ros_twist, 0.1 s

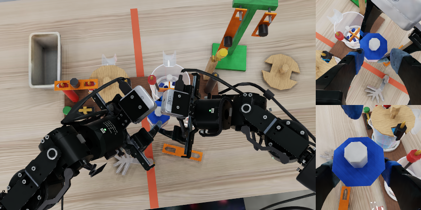R 276 -39 154, 24 78 -57, 96 -29 1, 44. L 263 -20 215, 34 -67 -66, -88 -47 3, 33. Camera 132 -15 817, 24 -4 -97, -15 -99 0

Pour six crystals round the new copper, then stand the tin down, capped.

right_twist: {linear: {x: -0.010, y: -0.055, z: -0.024}, angular: {x: 0.10, y: -0.04, z: -0.37}}
right_gripper: {position: 0.000}
left_twist: {linear: {x: 0.001, y: 0.148, z: 0.010}, angular: {x: -0.10, y: -0.18, z: 0.31}}
left_gripper: {position: 0.034}
